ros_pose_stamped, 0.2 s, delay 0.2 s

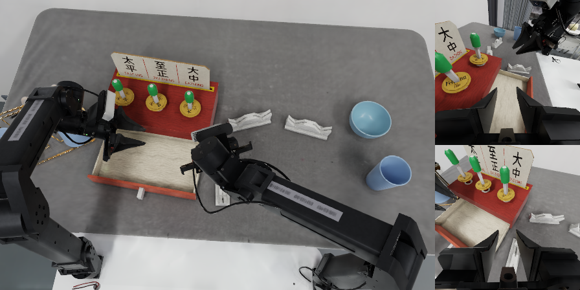R 291 12 156, 64 30 -71, 39 -92 -3, 36. L 308 187 159, 5 -86 -51, -97 -16 17, 38. Camera -1 -8 876, 38 0 -92, 5 -100 2
right_pose: {position: {x: 0.2914, y: 0.0119, z: 0.1560}, orientation: {x: -0.907, y: -0.178, z: -0.371, w: 0.091}}
right_gripper: {position: 0.0363}
left_pose: {position: {x: 0.3082, y: 0.1875, z: 0.1587}, orientation: {x: 0.687, y: -0.532, z: 0.326, w: 0.373}}
left_gripper: {position: 0.0376}

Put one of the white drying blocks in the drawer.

right_pose: {position: {x: 0.2413, y: -0.0150, z: 0.1235}, orientation: {x: -0.938, y: -0.106, z: -0.327, w: 0.047}}
right_gripper: {position: 0.0375}
left_pose: {position: {x: 0.3082, y: 0.1875, z: 0.1587}, orientation: {x: 0.687, y: -0.532, z: 0.327, w: 0.372}}
left_gripper: {position: 0.0391}
